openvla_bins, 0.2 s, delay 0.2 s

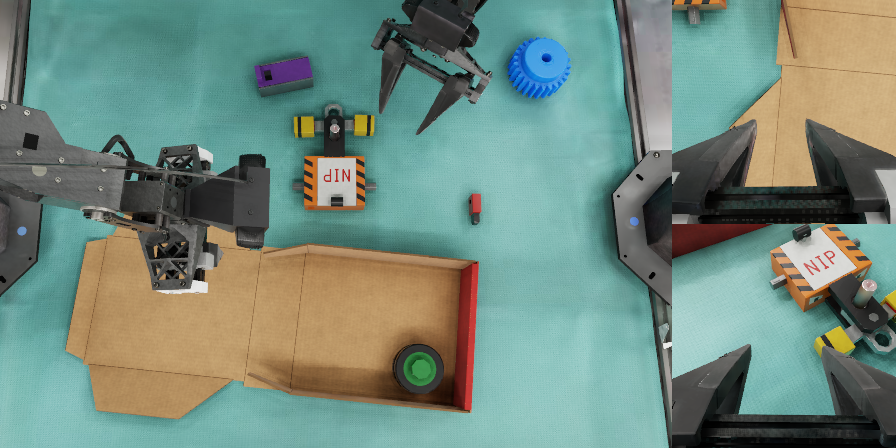R 88 -142 785, -43 81 40, -85 -51 11, 51. L -139 13 695, 27 21 94, 0 97 -22, 36. Camera 786, 2 -22 -98

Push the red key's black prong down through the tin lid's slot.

141 138 126 128 124 110 202 126 147 122 128 130 135 139
